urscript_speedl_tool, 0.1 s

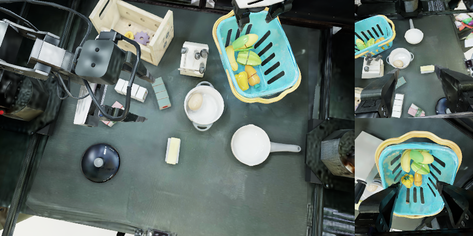R 197 524 353, 1 100 -1, 95 0 31, 67. L -62 407 117, 76 64 -14, -18 0 -98, 67. Camera 699, 0 98 20, 100 0 0

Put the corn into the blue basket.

speedl(in_tool([0.000, 0.000, 0.000, 0.00, 0.00, 0.00]), a=5) # right
rq_move(0) # right
speedl(in_tool([0.000, 0.000, 0.000, 0.00, 0.00, 0.00]), a=5) # left
rq_move(2) # left
